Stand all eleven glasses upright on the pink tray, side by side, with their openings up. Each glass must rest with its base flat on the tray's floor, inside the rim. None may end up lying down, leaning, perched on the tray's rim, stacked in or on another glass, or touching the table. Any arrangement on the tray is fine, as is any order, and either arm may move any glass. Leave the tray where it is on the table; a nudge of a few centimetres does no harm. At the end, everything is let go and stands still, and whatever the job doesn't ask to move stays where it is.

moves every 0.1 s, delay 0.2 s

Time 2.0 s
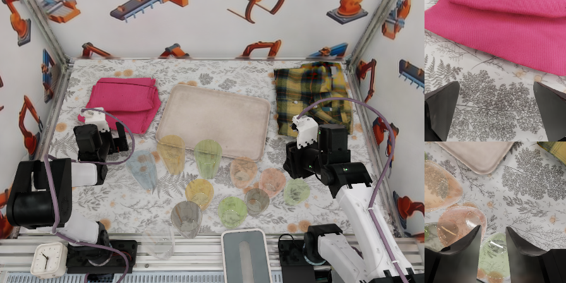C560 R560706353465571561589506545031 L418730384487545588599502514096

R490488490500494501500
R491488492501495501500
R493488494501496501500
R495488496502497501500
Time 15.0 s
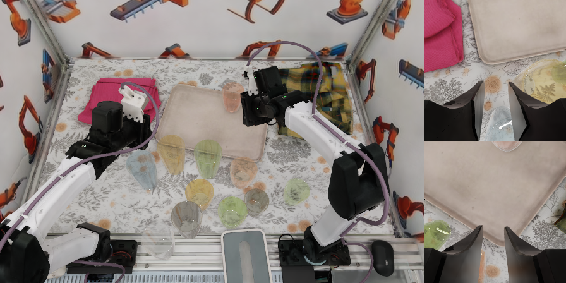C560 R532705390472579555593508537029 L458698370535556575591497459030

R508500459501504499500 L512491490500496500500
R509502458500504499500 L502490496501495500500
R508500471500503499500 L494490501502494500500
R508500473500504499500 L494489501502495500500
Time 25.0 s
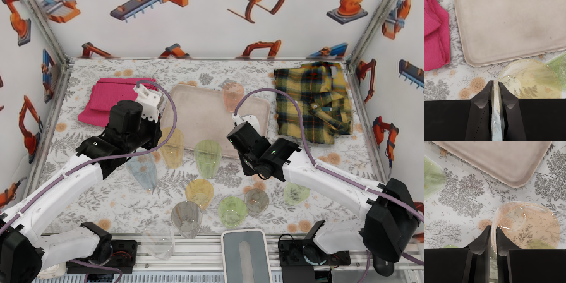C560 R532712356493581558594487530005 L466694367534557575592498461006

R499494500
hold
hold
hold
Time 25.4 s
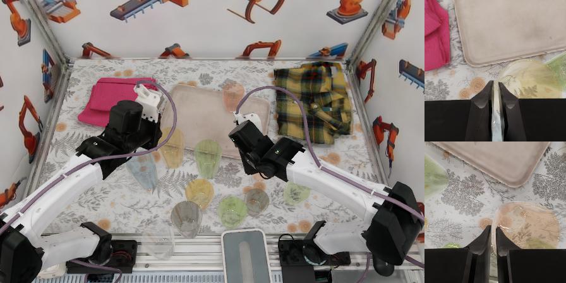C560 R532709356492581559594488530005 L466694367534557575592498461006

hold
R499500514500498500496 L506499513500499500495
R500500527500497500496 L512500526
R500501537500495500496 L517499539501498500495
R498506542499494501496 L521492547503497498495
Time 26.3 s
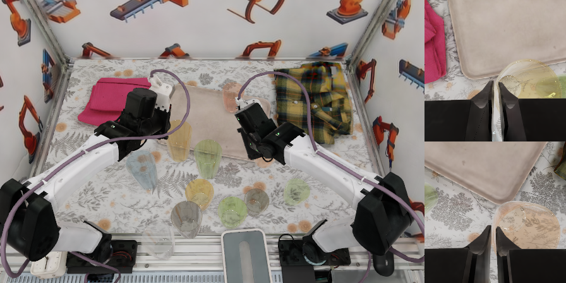C560 R534708368493581558594485532005 L473697379532561573592498461006

R491505545500489503496 L515490551504495498495
R491506545500488503496 L514491552504494498495
R492507545500488503496 L513491552503494498495
R493507545500488503496 L512492553503494498495
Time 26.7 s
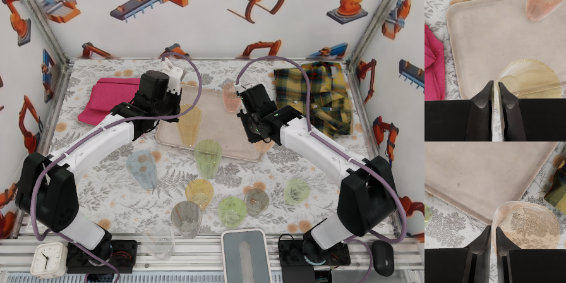C560 R534707381489581558591485538005 L479696392532560574592498462006

R493507545500488503496 L511493552502494498495
R493507545500488504496 L510497549501494499495
R494509544499488503496 L510501548500494499495
R494511543499488503496 L509505545498494500495
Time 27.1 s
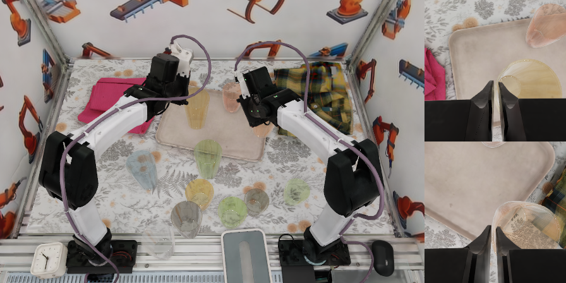C560 R535707394485581557588485544005 L485694407531556576593498463006

R495514541498488503496 L508509544497493500495
R497518538497487502496 L507511543497493501495
R498518525496490502496 L502512529497494501495
R498521521496490502496 L501514526496494501495
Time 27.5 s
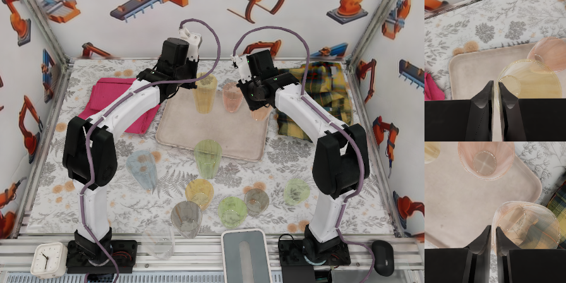C560 R534706408480579558585485550005 L491693421531554578593498465006

R498521517495491502496 L500514524496494501495
R497522521496491502496 L502512529497494500495
R498521516496493502496 L498513521497494500495
R499525507496494502496 L494519512496495501495
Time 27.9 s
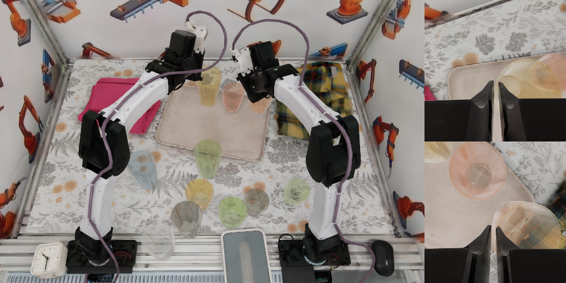C560 R534707416476579557582484556005 L495694429530554578594498466006

R498527502496495502496 L492522506496495501495
R497528501496496503496 L493522507497495500495
R498531501496497503496 L493525507497495500495
R498534501496497503496 L493527507497495500495
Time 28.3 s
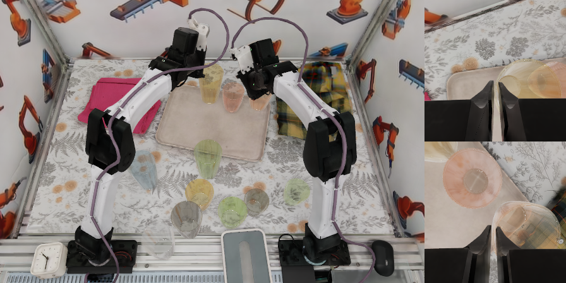C560 R534708418475579556580484558005 L495695431529555578594498466006

R498535501496497502496 L494526508498495500495
R498535502497497503496 L494524509499495499495
R498533503497497503496 L495522510499495499495
R498530503497497503496 L495519510499495499495
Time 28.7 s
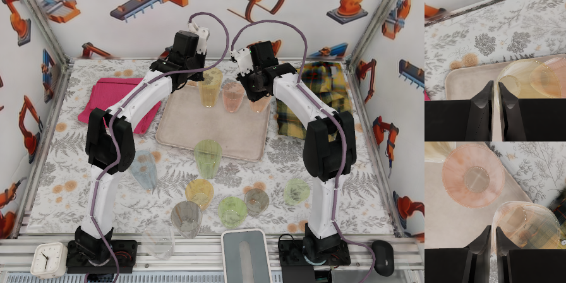C560 R534711418475580555580485559005 L495699431529557577594498466006

R498526504497498503496 L495515510500495499495
R498525503497498503496 L495514510500495499495
R498525503497498503496 L494515509499495499495
R498525503497498503496 L494515509499495499495
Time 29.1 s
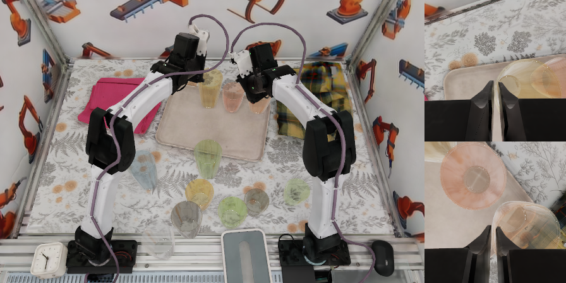C560 R534712418475580555579485559005 L495701431529557577594498466006

R499522501497498502496 L494515509499495499495
R499514500498498501496 L495513507499496500495
R498503501 L496510504
R498497502 L499504502
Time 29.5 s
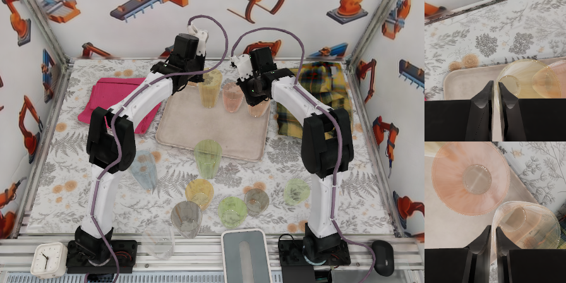C560 R534718418474581552579487560005 L495702432528556578595498468006

R499497501
hold
hold
hold
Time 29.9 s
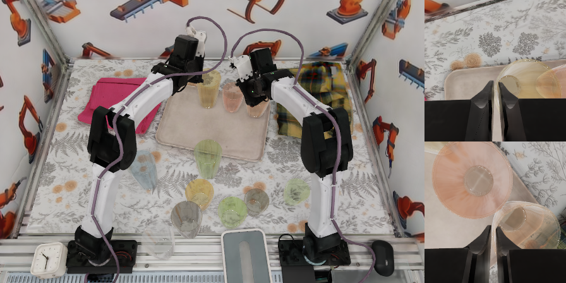C560 R534719419472581552578488561005 L494704433525557578596498471006

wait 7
R501499499500500500515 L501500499500500500514
R501499499500500500515 L501500499500500500514
R501499499500500500513 L500500500500500500512
hold
hold
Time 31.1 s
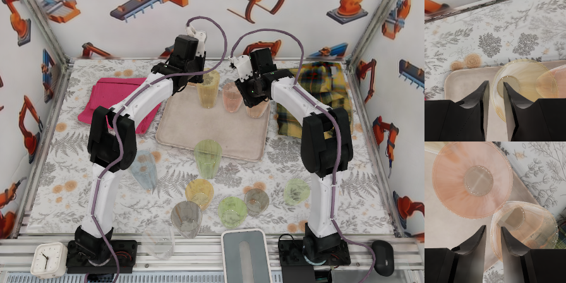C560 R534719419472581552578488561018 L494704433525557578596498471018

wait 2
R501487498 L499488497
R503474496 L499475495
R504457494 L498458493
R505440495 L497445491
R505441484502501502500 L495454481498502501500
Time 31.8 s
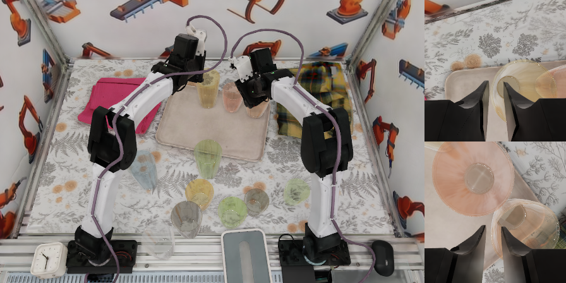C560 R534718418472582550578489561019 L494702433526556579596497471018

R506452471502502503500 L494470470496503502500
R506473457499503503500 L494490457494505503500
R505492451497503503500 L496489450496507502500
R502503451496504504500 L501481449499509500500
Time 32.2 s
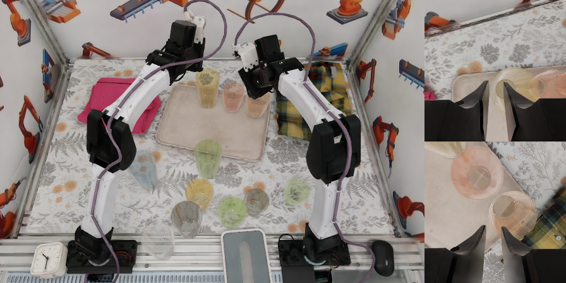C560 R536702414471579554579487560019 L493691432526555579596497471018

R500504455498505505500 L506473453503510498500
R496499459501505507505 L507472458506510497505
R495495462504505507505 L508476459506510497505
R495494464505505508505 L508478459506511497506
